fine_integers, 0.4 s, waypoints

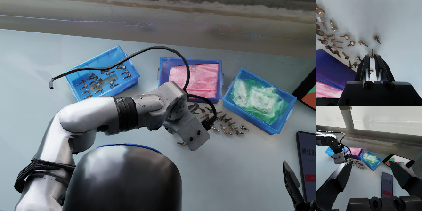R 164 -277 204, 90 35 -26, 35 -93 -4, 82. L 249 -45 12, -10 -9 -99, -71 71 0, 9. Camera 29 -26 880, 30 3 -95, 8 -100 0
16351,-27667,20437,-22826,-3762,-17289,8180,24895,-4497,1240,11528,-27821,726,905

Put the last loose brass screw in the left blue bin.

16344,-27664,20442,-22830,-3771,-17287,8180,26305,-1921,7149,11771,-28497,1717,0
